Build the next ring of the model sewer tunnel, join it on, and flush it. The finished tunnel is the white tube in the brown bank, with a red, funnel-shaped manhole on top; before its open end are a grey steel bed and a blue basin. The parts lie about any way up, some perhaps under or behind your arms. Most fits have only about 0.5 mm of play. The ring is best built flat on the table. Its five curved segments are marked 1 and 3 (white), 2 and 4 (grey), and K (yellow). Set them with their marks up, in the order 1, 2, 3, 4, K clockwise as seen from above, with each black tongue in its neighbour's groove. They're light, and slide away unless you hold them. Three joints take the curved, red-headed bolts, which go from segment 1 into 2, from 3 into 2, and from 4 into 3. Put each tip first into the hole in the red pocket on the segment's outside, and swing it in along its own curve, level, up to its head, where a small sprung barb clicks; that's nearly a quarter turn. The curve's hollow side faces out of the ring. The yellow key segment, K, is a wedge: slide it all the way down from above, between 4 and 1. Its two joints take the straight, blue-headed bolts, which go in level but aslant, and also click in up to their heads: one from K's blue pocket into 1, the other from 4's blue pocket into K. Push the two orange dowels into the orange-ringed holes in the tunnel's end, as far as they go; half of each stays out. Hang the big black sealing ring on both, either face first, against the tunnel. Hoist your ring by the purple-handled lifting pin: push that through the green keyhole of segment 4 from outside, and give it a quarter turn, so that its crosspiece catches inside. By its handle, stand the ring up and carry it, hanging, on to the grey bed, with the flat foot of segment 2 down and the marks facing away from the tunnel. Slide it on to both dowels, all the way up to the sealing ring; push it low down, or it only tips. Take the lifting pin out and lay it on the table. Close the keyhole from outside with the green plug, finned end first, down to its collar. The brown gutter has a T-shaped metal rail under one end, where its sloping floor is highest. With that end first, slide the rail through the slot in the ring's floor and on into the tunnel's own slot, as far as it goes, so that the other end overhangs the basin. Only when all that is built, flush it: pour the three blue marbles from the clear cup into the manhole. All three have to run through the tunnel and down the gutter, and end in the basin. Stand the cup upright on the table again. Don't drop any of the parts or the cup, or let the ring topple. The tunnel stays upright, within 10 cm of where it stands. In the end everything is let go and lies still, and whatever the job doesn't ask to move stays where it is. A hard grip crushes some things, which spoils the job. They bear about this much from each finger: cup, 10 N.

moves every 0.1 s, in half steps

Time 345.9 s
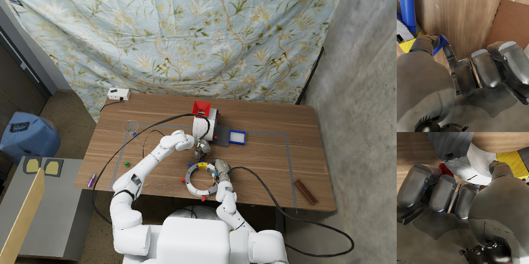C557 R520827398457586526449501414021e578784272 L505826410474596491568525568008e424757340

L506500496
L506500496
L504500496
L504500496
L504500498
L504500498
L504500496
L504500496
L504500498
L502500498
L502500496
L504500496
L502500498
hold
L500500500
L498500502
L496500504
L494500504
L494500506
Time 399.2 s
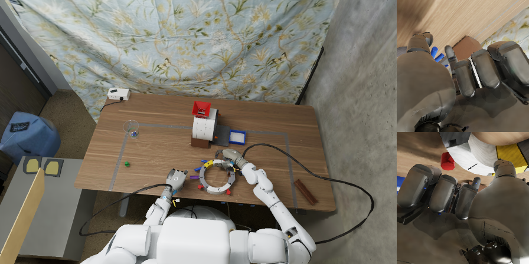C557 R530821406450586501501502400035e605769286 L481819379503586551515449585025e399766261

R502464494502502496500 L455492511505508524500
R493456484500502492500 L444492509506512530500
R491462486 L456494508505508522500
R469482480503502490500 L462492508505508520500
R450500467503504480500 L462496504503508522500
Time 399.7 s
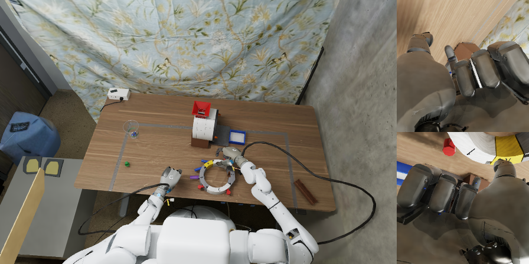C557 R529814403458591504498503400035e606768285 L470818381490583554531451581025e390759265

R419498450501500480500 L450494509505508526500
R413496449501500480495 L452494509505510524500
R415494455503502480495 L452496509505510526500
R413494455503500480500 L450494509505510526500
R413498453503500480500 L450496507503510526500
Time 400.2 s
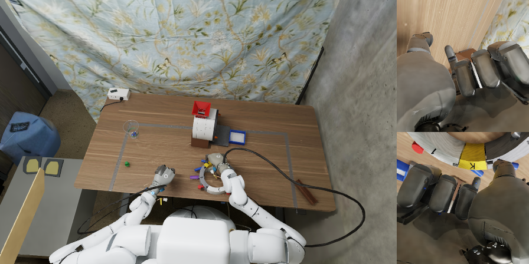C557 R514815394480598508495507400033e596774289 L458817384476577559547456576025e383749269

R413500453503500478500 L446496509504510528500
R417504455501500482500 L452496509505508526500
R420516458501500484500 L454496507505508524500
R426526460501500484500 L452498505503508524500
R423534454499500484500 L448498507503510526500e490470497
